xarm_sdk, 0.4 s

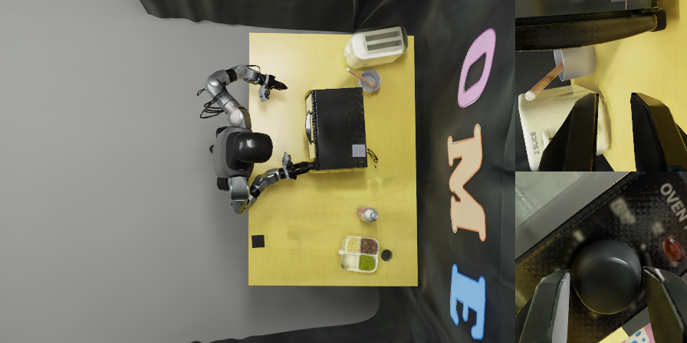R 299 -36 141, 94 31 15, 6 -59 80, 33. L 181 314 115, 91 -19 -38, -37 8 -93, 14. Camera 32 -99 1988, 2 2 -100, 100 4 2
right.set_servo_cartesian([299.2, -36.5, 141.1, 79.3, -35.3, 114.3])
right.set_gripper_position(345)
left.set_servo_cartesian([181.0, 314.3, 115.3, -112.2, 0.3, -102.1])
left.set_gripper_position(149)

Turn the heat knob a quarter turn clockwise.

right.set_servo_cartesian([301.2, -37.7, 141.8, -8.2, -77.0, 199.5])
right.set_gripper_position(304)
left.set_servo_cartesian([181.0, 314.3, 115.3, -112.3, 0.2, -102.2])
left.set_gripper_position(157)
